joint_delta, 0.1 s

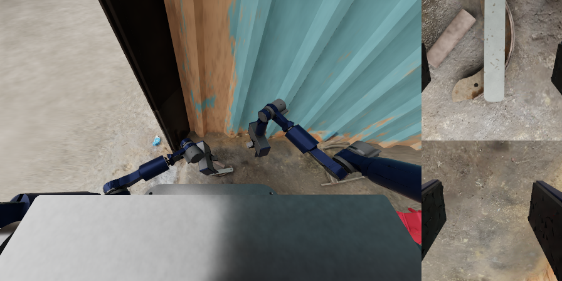R joints -51 79 47 -70 24 98 -68, 503 -251 203, 3 -15 -99, 98 20 0, 50. L joints -105 -104 147 -67 -14 65 25, 443 -21 138, 7 -39 -92, -99 -17 -1, 77. Torso joints 20. Base. Camera 120 0 919, 53 0 -85, 0 -100 0

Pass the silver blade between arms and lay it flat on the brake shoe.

R500500500500500500500499 L517499478428518564508499 B500500500
